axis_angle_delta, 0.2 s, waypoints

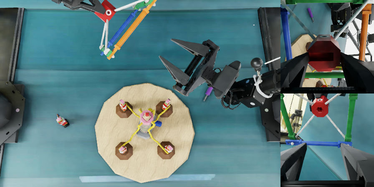R 123 -67 201, 49 83 26, 78 -55 28, 48. L 206 104 259, -27 -89 -38, -50 -21 84, 42. Camera -160 12 775, 28 -1 -96, 0 -100 1

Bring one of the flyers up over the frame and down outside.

right position: -3.2 -2.4 -1.8; rotation: -0.24 0.91 -0.34 4.4; gripper: 4.8
left position: -1.7 -0.6 0.5; rotation: 0.59 -0.31 -0.74 8.0; gripper: 3.2
